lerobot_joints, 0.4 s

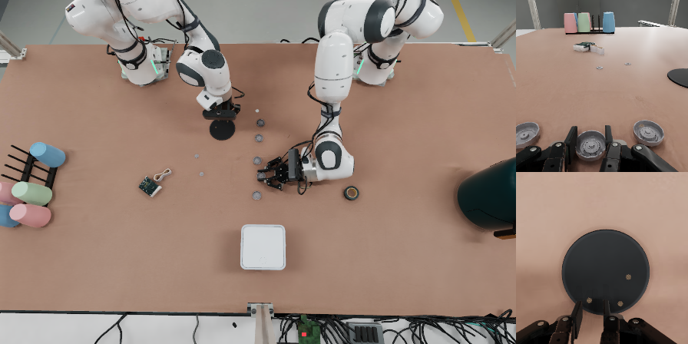R joints 38 16 18 -143 -12 157 67, 242 -132 34, -1 -2 -100, -1 -100 2, 27. L joints -62 58 34 -106 -127 100 146, 498 20 14, -2 -94 -34, -100 2 0, 35. Camera 855 22 1061, -33 -1 -94, -1 100 -1
{"right_j1.pos": 37.6, "right_j2.pos": 15.7, "right_j3.pos": 17.9, "right_j4.pos": -142.8, "right_j5.pos": -11.6, "right_j6.pos": 157.0, "right_j7.pos": 67.4, "right_grip.pos": 30, "left_j1.pos": -61.9, "left_j2.pos": 57.9, "left_j3.pos": 33.5, "left_j4.pos": -106.0, "left_j5.pos": -126.9, "left_j6.pos": 100.5, "left_j7.pos": 145.5, "left_grip.pos": 39}

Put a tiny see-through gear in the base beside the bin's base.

{"right_j1.pos": 38.7, "right_j2.pos": 18.3, "right_j3.pos": 16.1, "right_j4.pos": -142.9, "right_j5.pos": -13.8, "right_j6.pos": 160.5, "right_j7.pos": 69.1, "right_grip.pos": 30, "left_j1.pos": -61.9, "left_j2.pos": 57.9, "left_j3.pos": 33.5, "left_j4.pos": -106.1, "left_j5.pos": -126.9, "left_j6.pos": 100.5, "left_j7.pos": 145.5, "left_grip.pos": 0}
